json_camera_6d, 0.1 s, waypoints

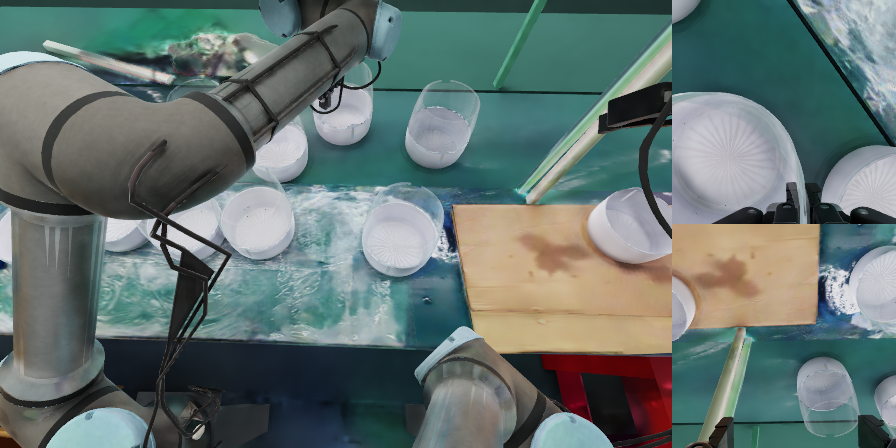R 368 -119 407, 3 -4 100, -100 -3 3, 88. L -27 -298 823, -5 52 85, -62 65 -43, 8. Camera 748, -1 -45 -89
{"right": {"position": [0.368, -0.119, 0.407], "rotation": [-0.025, 0.999, 0.045, -0.999, -0.026, 0.032], "gripper": 0.088}, "left": {"position": [-0.027, -0.298, 0.823], "rotation": [0.781, 0.551, -0.294, -0.622, 0.653, -0.431], "gripper": 0.008}}

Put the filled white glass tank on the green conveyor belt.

{"right": {"position": [0.368, -0.119, 0.407], "rotation": [-0.025, 0.999, 0.046, -0.999, -0.026, 0.032], "gripper": 0.088}, "left": {"position": [-0.028, -0.301, 0.823], "rotation": [0.781, 0.551, -0.293, -0.622, 0.655, -0.428], "gripper": 0.000}}
